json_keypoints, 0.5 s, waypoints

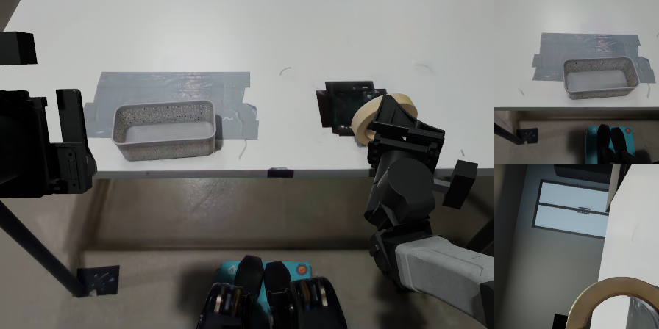R 542 -195 98, 92 -38 10, 4 -17 -98, 53. L 343 246 225, 75 -3 -66, -1 -100 3, 74. Camera 73 21 611, 58 2 -81, 0 -100 -2
{"right": {"points": [431.5, -149.0, 85.9, 540.2, -188.8, 134.2, 542.9, -201.4, 61.8]}, "left": {"points": [252.3, 249.1, 304.4, 342.2, 199.0, 226.8, 343.2, 292.9, 224.2]}}

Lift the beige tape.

{"right": {"points": [447.1, -153.5, 88.9, 557.1, -197.4, 110.7, 557.8, -200.9, 91.0]}, "left": {"points": [252.3, 249.1, 304.2, 342.1, 199.0, 226.6, 343.1, 292.9, 224.0]}}
